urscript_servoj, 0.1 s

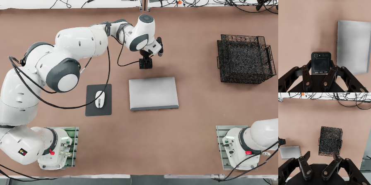R joints -3 1 3 -97 -1 95 -2, 554 -545 424, -5 -1 -100, 1 -100 1, 88. L joints -34 50 -15 -79 6 123 38, 482 -1 60, -13 -2 -99, -99 -3 13, 73. Camera -48 35 1022, 32 1 -95, -1 -100 -1
servoj([-0.0590, 0.0150, 0.0445, -1.6894, -0.0188, 1.6567, -0.0417]) # right
rq_move(0) # right
servoj([-0.5991, 0.8693, -0.2547, -1.3743, 0.1081, 2.1415, 0.6592]) # left
rq_move(44) # left

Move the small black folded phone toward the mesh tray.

servoj([-0.6459, 0.9817, -0.2369, -1.2170, 0.1445, 2.1080, 0.6639]) # left
rq_move(163) # left
